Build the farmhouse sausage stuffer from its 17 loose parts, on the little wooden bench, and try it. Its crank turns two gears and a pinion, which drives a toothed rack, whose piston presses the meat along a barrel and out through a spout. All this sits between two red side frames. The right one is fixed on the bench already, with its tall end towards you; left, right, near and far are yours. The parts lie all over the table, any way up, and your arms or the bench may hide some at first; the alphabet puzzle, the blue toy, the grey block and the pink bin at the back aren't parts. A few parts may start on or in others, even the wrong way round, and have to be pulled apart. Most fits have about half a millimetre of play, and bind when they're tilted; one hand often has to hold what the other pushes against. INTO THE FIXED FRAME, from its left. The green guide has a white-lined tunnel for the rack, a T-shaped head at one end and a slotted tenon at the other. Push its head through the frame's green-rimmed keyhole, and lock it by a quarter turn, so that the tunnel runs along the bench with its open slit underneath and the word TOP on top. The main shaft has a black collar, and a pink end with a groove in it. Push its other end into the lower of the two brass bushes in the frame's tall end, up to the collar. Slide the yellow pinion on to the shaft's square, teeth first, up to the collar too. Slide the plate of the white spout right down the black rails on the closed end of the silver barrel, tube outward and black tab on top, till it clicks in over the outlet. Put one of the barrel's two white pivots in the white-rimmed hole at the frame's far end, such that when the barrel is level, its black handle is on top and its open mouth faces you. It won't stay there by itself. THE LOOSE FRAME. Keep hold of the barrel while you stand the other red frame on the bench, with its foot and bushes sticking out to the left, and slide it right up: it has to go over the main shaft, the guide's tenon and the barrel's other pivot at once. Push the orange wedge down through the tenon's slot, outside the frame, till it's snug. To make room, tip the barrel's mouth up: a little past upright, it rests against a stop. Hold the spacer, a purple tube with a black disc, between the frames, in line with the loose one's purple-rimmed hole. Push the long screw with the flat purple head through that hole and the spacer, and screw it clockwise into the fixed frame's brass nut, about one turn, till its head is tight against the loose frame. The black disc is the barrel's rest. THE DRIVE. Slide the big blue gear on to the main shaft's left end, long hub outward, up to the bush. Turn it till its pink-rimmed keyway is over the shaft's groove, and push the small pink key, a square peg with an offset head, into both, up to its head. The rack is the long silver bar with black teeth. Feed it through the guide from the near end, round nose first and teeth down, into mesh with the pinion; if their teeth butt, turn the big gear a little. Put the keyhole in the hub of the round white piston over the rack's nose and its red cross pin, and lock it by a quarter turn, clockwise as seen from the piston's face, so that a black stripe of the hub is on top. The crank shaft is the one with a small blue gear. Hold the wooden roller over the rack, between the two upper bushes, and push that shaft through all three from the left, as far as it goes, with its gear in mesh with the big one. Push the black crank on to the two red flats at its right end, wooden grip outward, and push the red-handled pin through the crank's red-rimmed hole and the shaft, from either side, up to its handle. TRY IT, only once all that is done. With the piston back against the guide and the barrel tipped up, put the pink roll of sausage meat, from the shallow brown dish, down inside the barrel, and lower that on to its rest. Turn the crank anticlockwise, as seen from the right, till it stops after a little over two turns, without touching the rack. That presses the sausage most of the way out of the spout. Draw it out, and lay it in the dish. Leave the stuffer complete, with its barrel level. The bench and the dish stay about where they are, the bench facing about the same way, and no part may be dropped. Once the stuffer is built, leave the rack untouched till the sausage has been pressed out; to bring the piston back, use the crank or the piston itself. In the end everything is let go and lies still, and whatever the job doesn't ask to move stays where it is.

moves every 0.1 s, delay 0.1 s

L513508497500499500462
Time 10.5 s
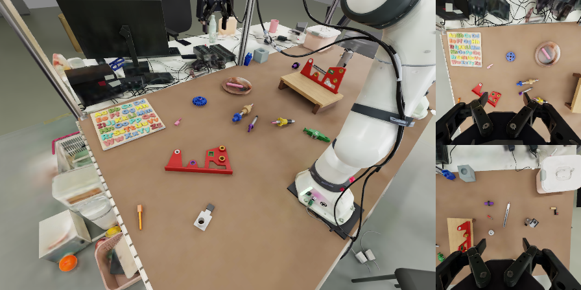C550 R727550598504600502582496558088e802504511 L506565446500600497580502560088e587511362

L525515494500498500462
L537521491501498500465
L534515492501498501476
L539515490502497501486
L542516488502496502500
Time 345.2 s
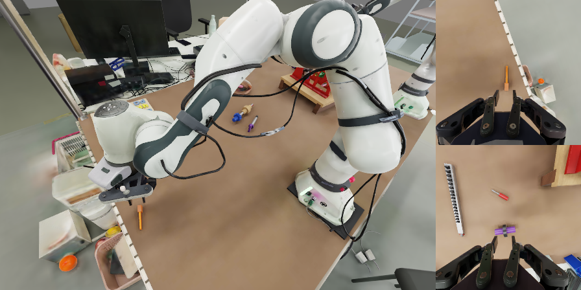C550 R679642597488598517413498451038e778523531 L444653311493598483405488471038e551533351

R497514507501492501500
R497515507501492500500
R497513506501494501500
R497510505500497501500
R497508504
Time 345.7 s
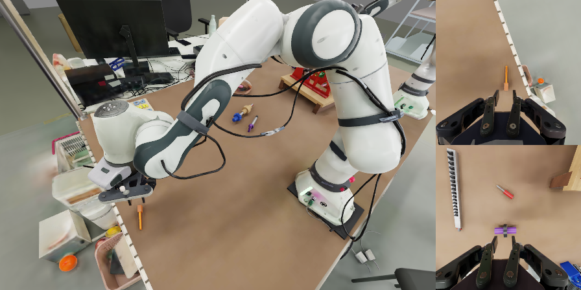C550 R679644598487597519419501442038e777524532 L444653311492598483405487471038e551533351

R497506504
R497505504
R497505504
R497505504
R497505504
R497504503
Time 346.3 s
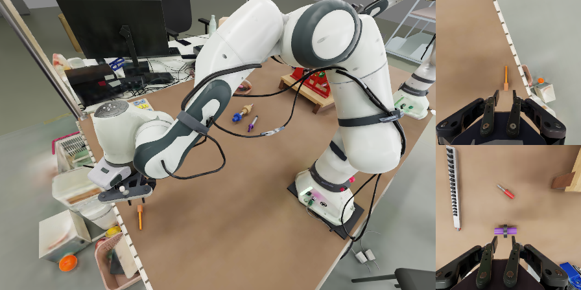C550 R679645599486597519419500441038e777524533 L444653311492598483405487472038e551533351

R496502503
R496500502
R496499501
R497499501
R498499501
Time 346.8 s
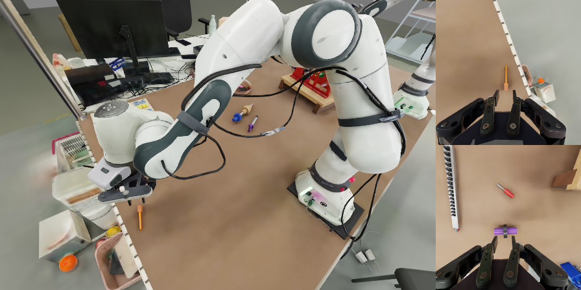C550 R679646599486597518419499442038e777525534 L444653311492598483405487472038e551533351

hold
hold
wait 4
L500505502494500495500
L499508503488500491500
L498517502483500487500
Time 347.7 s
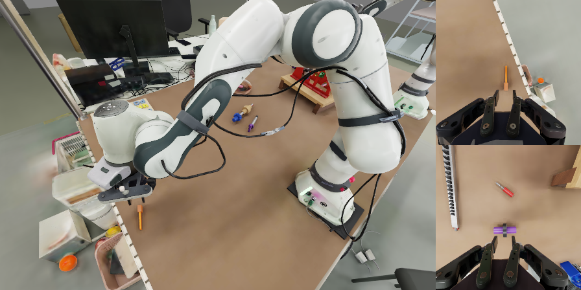C550 R678646600485597518419499442038e777525534 L444653311493598483405488472038e550534351

L495523498480499486500
L492523495481498489500
L492522489485498493500
L493518486488498495500
L496513485490498496500
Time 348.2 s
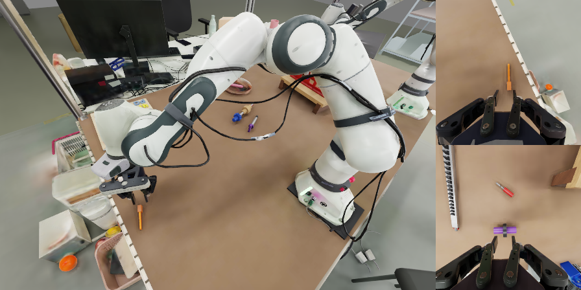C550 R678646600486597518419499442038e777525534 L445660313503596471403495475038e547542357

L497510486492498497500
L497509489493498497500
L497507491493498498500
L497507491494498498500
L497508490494497498500
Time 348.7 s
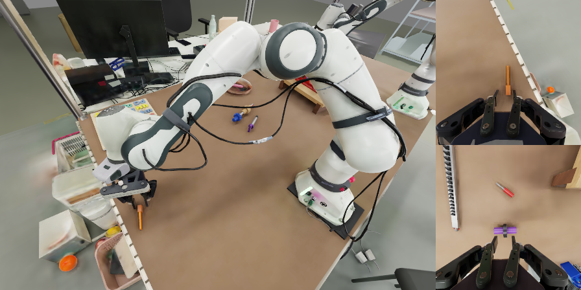C550 R679646600486597518419499442038e777525534 L445664311505595468403496475038e545546358

L496508490494497499500
L495506491494498499500
L495505492495498499500
L494503493495498499500
L494503494495498499500
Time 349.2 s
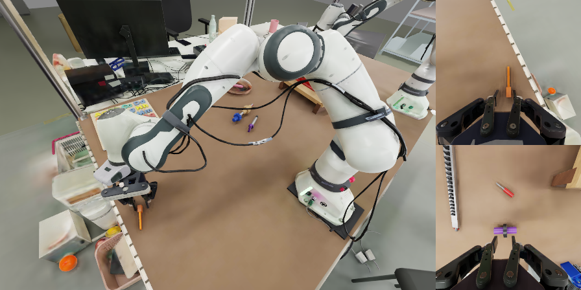C550 R679646600486597518419499442038e777525534 L445665310505594467403497475038e544547358

L495503494495498499462
L495503494495498499462
L496503494495498499466
L496503494495498499476
L496503494495498499486
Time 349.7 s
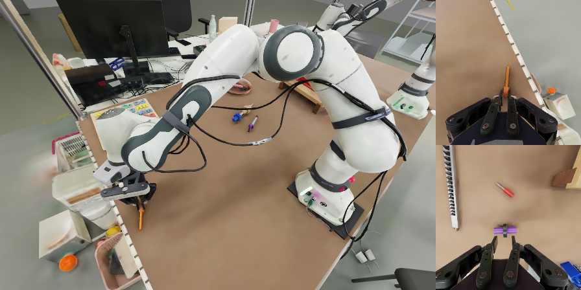C550 R679646600486597518419499442038e777525534 L445665310505594467403497475013e544547358

L496503494495498499488
L496503494495498499488
L496503494495498499488
L498503496496499499490
L499503497
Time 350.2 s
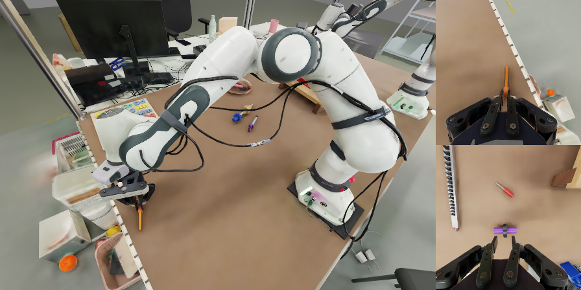C550 R679646600486597518419499442038e777525534 L444665309506593465404496474012e544548358

L501503498
L502503499
L502503499
L502503499
L502503499
L502503499
L502503499
L502502499
L502502499
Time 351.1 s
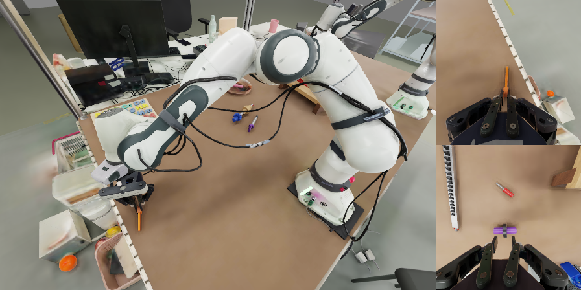C550 R678646600486597518419499442038e777525534 L443665309506593464404496474012e543549359

L502502499
L502502499
L502502499
L502502499
L502502499
L502502499
L502502499
L502502499
L502493500
L502483500
L510466507502501499490
L516449516504502499490
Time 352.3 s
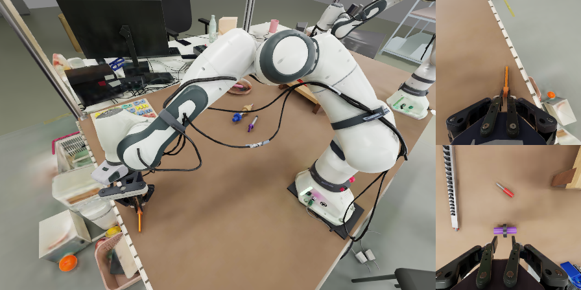C550 R678646600486597518419499442038e777525534 L444665308507592463404496473012e543549359

L526450528507504498490
L537456537509506498490
L545466540511507497490
L541476532510506497490
L542479532511507497490
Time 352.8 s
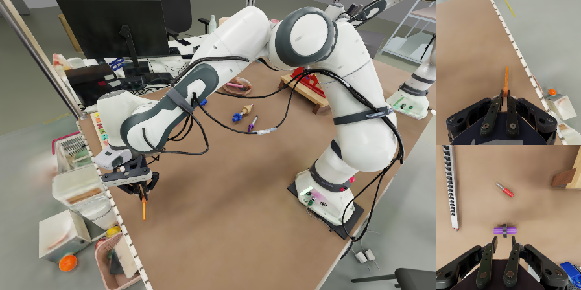C550 R678646600486597518419499442038e777525534 L450654315508593465403499475012e550540362

L543480532511508498490
L545478536512508498490
L537479532510507499490
L537479533511508499490
L539479534511509499490
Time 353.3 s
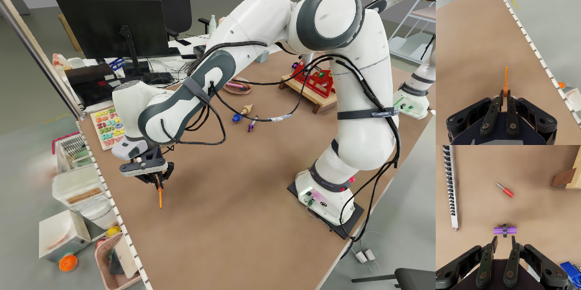C550 R678646600486597518419499442038e777525534 L462651324511595471402505479012e558530363

L543479537512509499490
L536481532511508500490
L537480533511508500490
L539480534512509500490
L542479538512509500490
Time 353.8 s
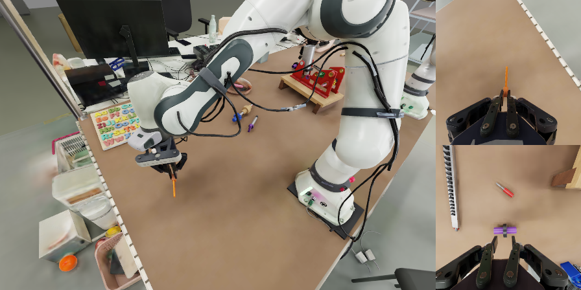C550 R678646600486597518419499442038e777525534 L474647333514596477402510484012e567522361

L535481533511508500490
L537481534512508500490
L539481535512508500490
L543480538513509500490
L536482533511508500490
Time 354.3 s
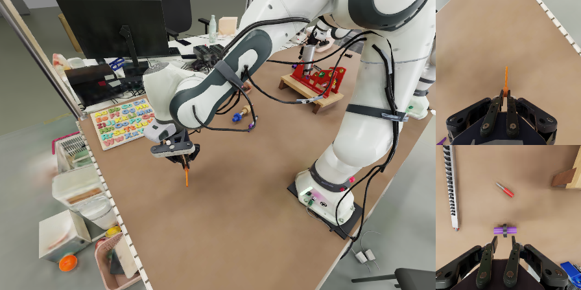C550 R679646600486597518419499442038e777525534 L485644343515597484401514490012e575514357

L538481534512508500490
L540481535512508500490
L544480539513508499490
L537482534511507500490
L538481535511506500490
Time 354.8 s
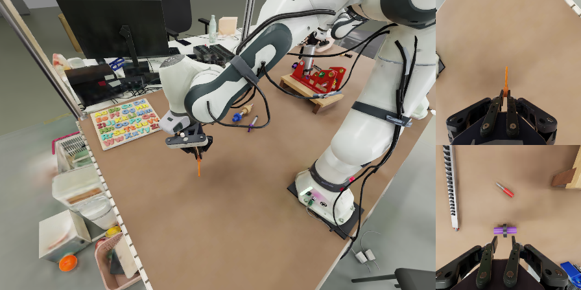C550 R678646600486597518419499442038e777525534 L496641352517598490401517498012e583508351

L541481536512506499490
L545480540512506499490
L538481535511506499490
L539480537511506499490
L541480539512506499490
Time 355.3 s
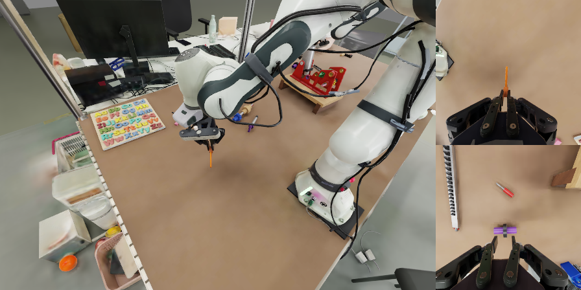C550 R678646600486597518419499442038e777525534 L507638361520598497402520505012e590505343

L544479542512507499490
L538481535511506499490
L539480535511506499490
L540479536511506499490
L544478540512507499490
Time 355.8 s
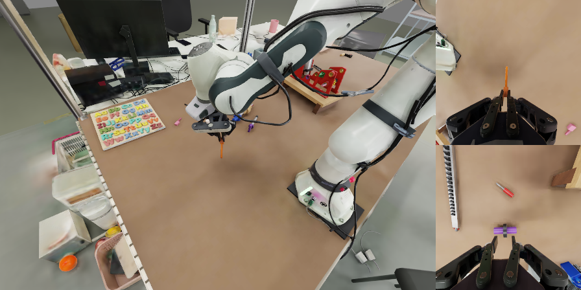C550 R678646600486597518419499442038e777525534 L518635370523597503403523511012e596503335

L537480535511506500490
L539480536511506500490
L541479537512506499490
L545478541513506498490
L539480536512505499490
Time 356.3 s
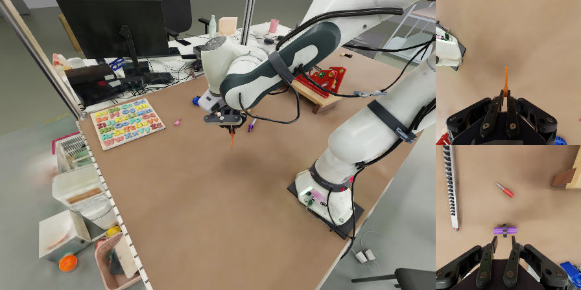C550 R678646600486597518419499442038e777525534 L529632379526596508405524519012e601502328

L540480538512505498490
L542479539513505498490
L546478543514505498490
L539480536512504498490
L540479536512505498490
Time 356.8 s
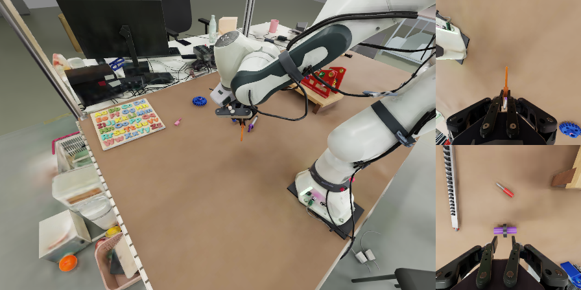C550 R678646600486597518419499442038e777525534 L541629389530595513407526525012e605502323

L541478538513505498490
L546477541513506498490
L539479535512505498490
L540479535512505498490
L541479536513505498490
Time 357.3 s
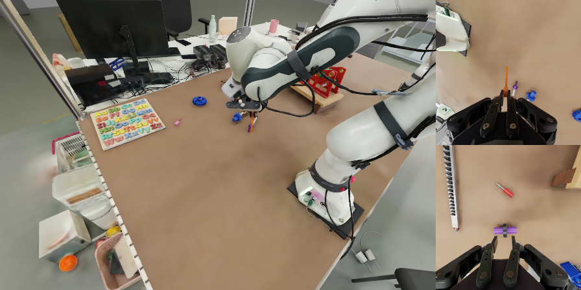C550 R678646600486597518419499442038e777525534 L552626399534592519409527532012e607502319

L545478539513506498490
L538480533512505499490
L538480533512505499490
L538480535513505499490
L542479539514506499490
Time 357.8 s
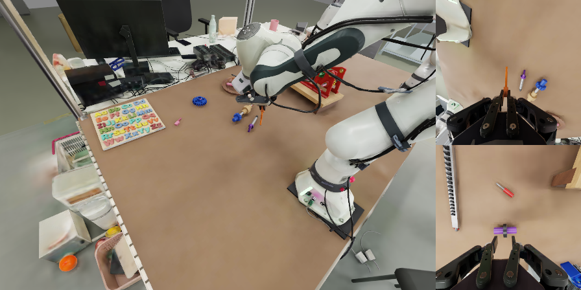C550 R679646600486597518419499442038e777525534 L564622408539589523412528538012e608502316

L535482533513505500490
L535482533513505501490
L536482534514505500490
L540481537515506500490
L533483531514506501490
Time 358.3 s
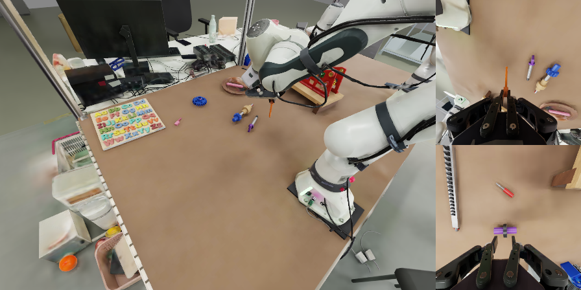C550 R679646600486597518419499442038e777525534 L576619418543586527415529544012e608503315

L534483531514506501490
L536482533514506500490
L540480536515506500490
L533483529513505501490
L533483529513505501490
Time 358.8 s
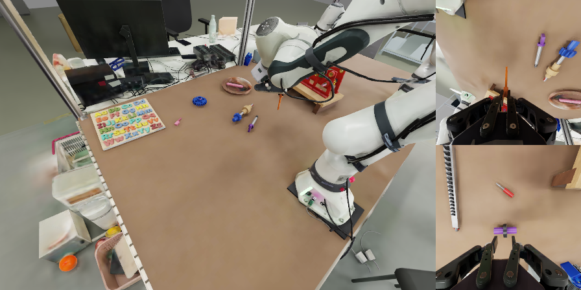C550 R679646600486597518419499442038e777525534 L588615428548582532418528550012e607503316

L534483531514505500490
L538481534515506500490
L531484528513505501490
L531485529512505501490
L531485532512505500490
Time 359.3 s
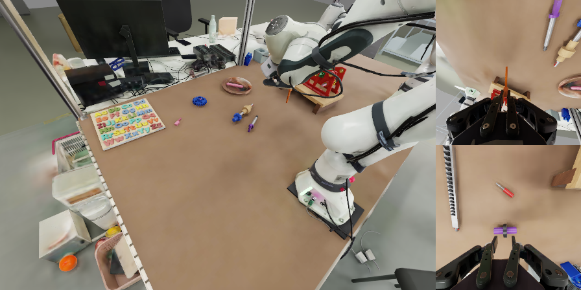C550 R679646600486597518419499442038e777525534 L600612437552578536422526557012e606502317

L535484536513506500490
L527486532512505501490
L528485534512505501490
L529484536512505501490
L534483539513506500490
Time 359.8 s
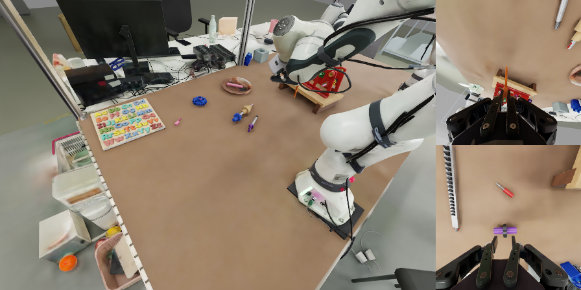C550 R679646600486597518419499442038e777525534 L611609445557573539426524562012e605502321

L527485533511505501490
L527486533511505501490
L529485535512505501490
L533483539513505500490
L527485533512504501490
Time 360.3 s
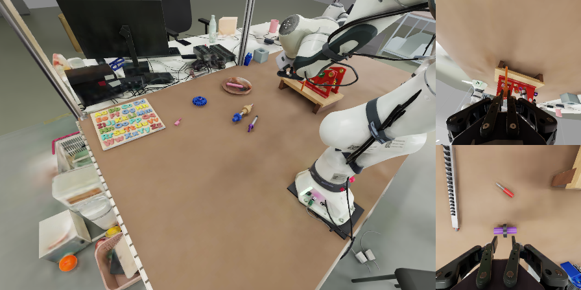C550 R679646600486597518419499442038e777525534 L623605455562567541431522569012e605501328

L527486534512504501490
L529485535512504501490
L533483538513504500490
L527485532511503501490
L528485533511504501490
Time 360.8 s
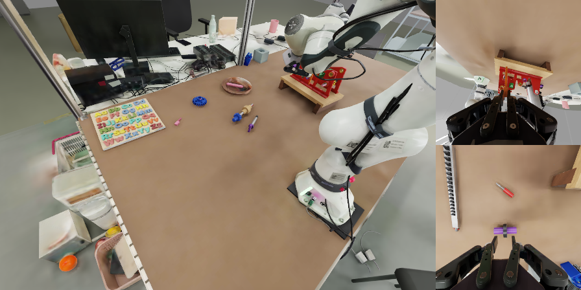C550 R679646600486597518419499442038e777525534 L634602464566562542435519574012e607501336

L529484535512504501490
L534481538513504500490
L528484532512503500490
L529484532511504500490
L530483534512504500490
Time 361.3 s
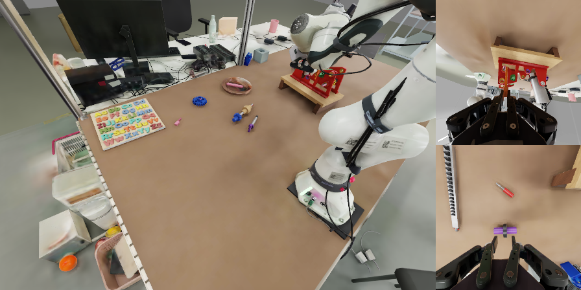C550 R679646600486597518419499442038e777525534 L645599474569557544439515578012e610501344

L534480537513505499490
L529482531511504499490
L531482531511504499490
L530481530512504498490
L530480530512504498490
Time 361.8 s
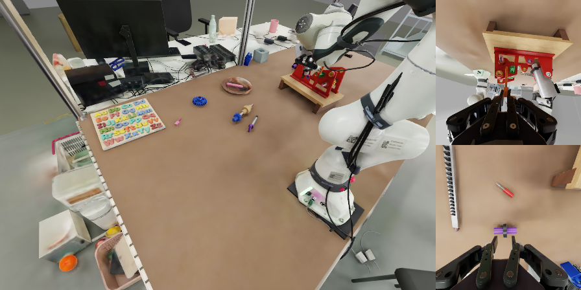C550 R679646600486597518419499442038e777525534 L655597483572553544443510581012e613503352

L526482526511504498490
L521488522510503499490
L517493519509503499490
L514495515508502499490
L512495513508502499490
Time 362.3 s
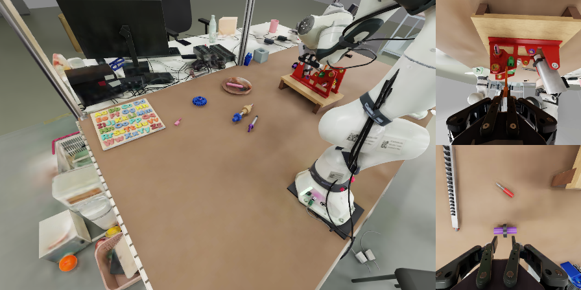C550 R679646600486597518419499442038e777525534 L663597490575550544446507584012e616505359

L510492511508501499490
L508492509508501500490
L506492507507501500490
L506493506507501500490
L505493506507500499490
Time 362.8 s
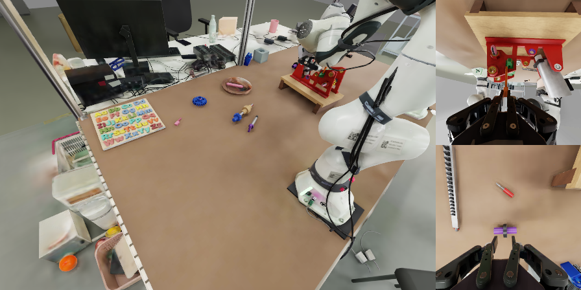C550 R679646600486597518419499442038e777525534 L665601492575549544447506585012e618506362

L505491505507500499490
L505488505507500499490
L504486504506500500490
L504486504506500500490
L504486504506500500490
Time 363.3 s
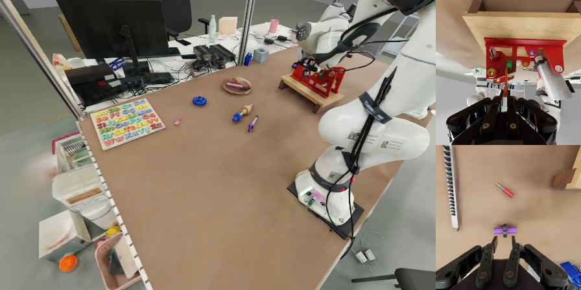C550 R679646600486597518419499442038e777525534 L665602492576548544447506585012e618507364

L504486504506500500490
L504486504506500500490
L504486504506500500490
L503487503505500500490
L502490501504500500490
L500493500
L499495499
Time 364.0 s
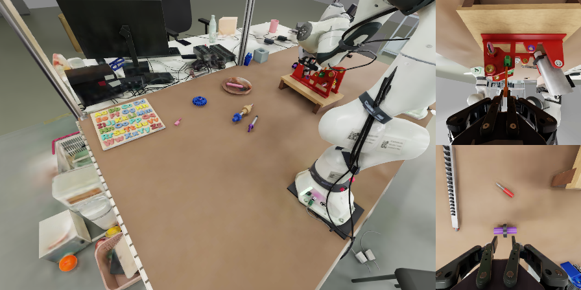C550 R679646600486597518419499442038e777525534 L666600493576546546448503585012e618507364

L499495498
L499495498
L499495498
L499495498
L499495498
L499496498
L499497498
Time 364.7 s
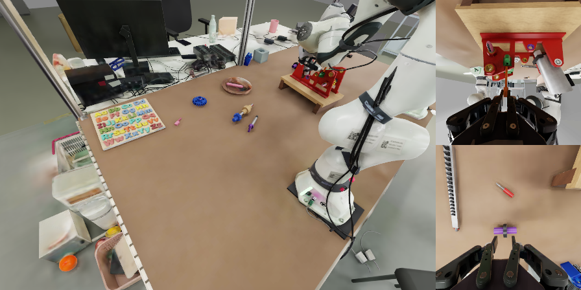C550 R679646600486597518419499442038e777525534 L666599493576546546448502585012e618507363

L499498497
L499500497
L499501497
L499501497
L499501497
L499501497
L499501497
L499501497
L499501497
L499501498
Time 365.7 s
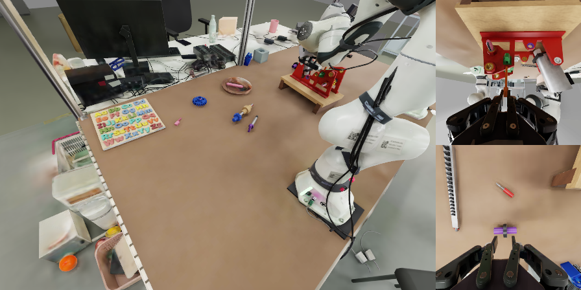C550 R679646600486597518419499442038e777525534 L666599493576545546448502585012e618506363

hold
hold
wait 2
L499502500501500499490
L498503500502500498490
L497505499502501497490
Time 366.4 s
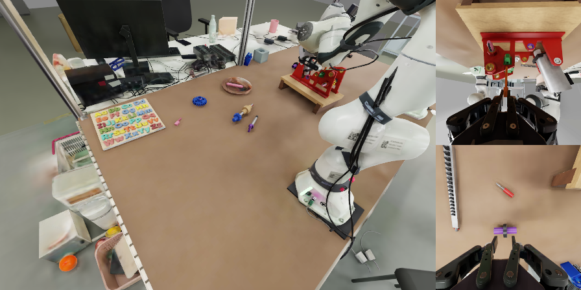C550 R679646600486597518419499442038e777525534 L666599493576545547447501585012e618506362

L497506499502501496490
L496506499503502496490
L496505500503502495490
L497506501503503494490
L497506501503503494490
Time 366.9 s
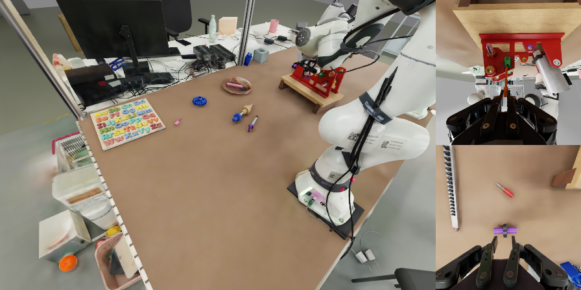C550 R679646600486597518419499442038e777525534 L665600492577542549446500584012e618506363

L498506502502503495490
L498504503501502496490
L499502504501502497490
L500501504501502497490
L500501503500502497490
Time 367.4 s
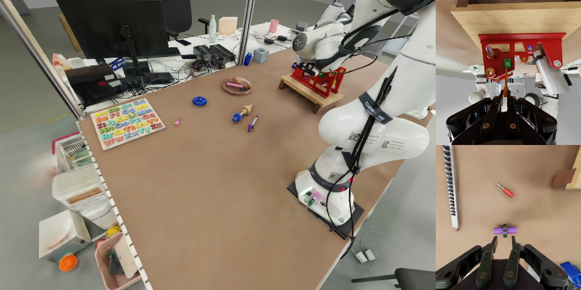C550 R679646600486597518419499442038e777525534 L664601491578539549447499585012e617507364

L500502503500502497490
L499502503500502497490
L499502503500502497490
L499502503500502497490
L499502503500502498490
L499502503500502498490
L499502504
L500501504
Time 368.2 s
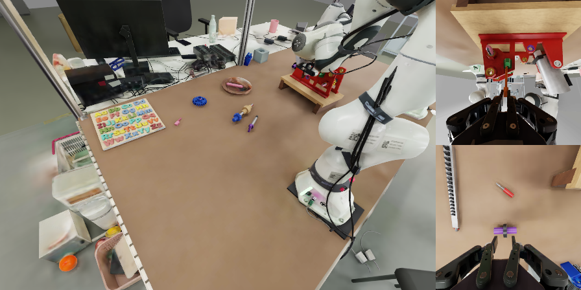C550 R679646600486597518419499442038e777525534 L664602491578538549447500585012e617507364

L500501504
L500501504
L500501504
L499501504
L499501505
L500500504
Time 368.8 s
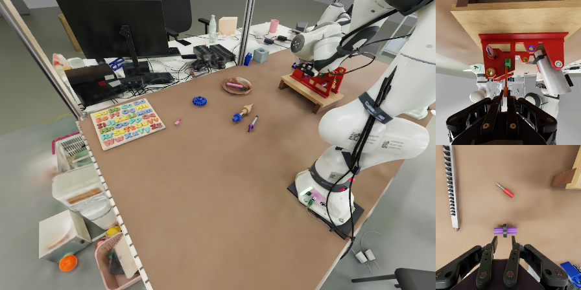C550 R679646600486597518419499442038e777525534 L664602491579537548448500585012e617507364

L501499503
L501499503
L501499503
L501499502
L501499502
L501500502
L501500502
L501500502
L501499502
L501499502
L500499502
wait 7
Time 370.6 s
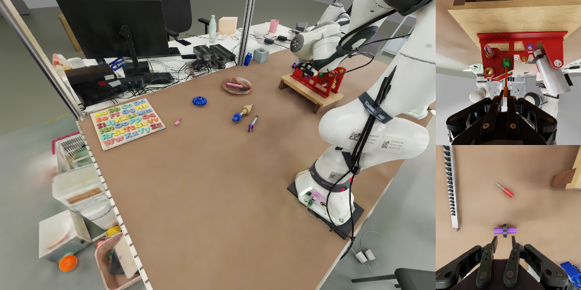C550 R679646600486597518419499442038e777525534 L664602492579537548448500585012e617507365

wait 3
L500502499
L500503499
L500504499
L500505499
L500505499
L500505500
L500505500
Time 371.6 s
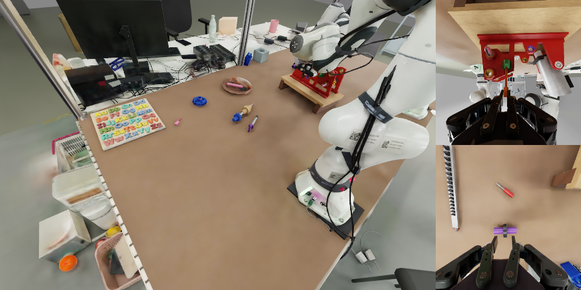C550 R679646600486597518419499442038e777525534 L664603492580537548448501586012e617508366

L500506500
L499506500
L499507500
L499506499
L499505499
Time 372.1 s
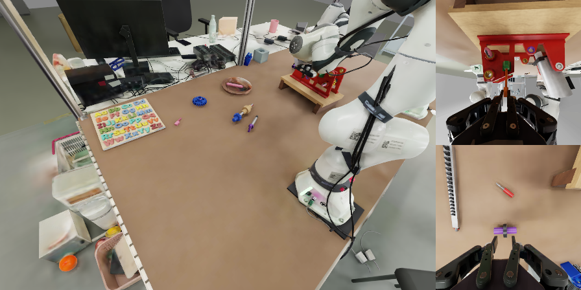C550 R679646600486597518419499442038e777525534 L665604492580537547449501586012e618508367

L499503499
L499503499
L499503499
L499503499
L499503499
L499503499
L499502499
L499502499
hold
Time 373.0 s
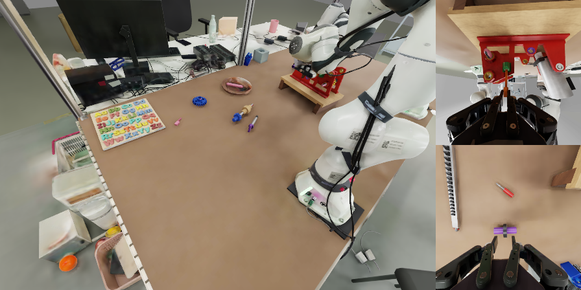C550 R679646600486597518419499442038e777525534 L665605492580538547449500586012e618508367

hold
hold
hold
hold
hold
L499502499
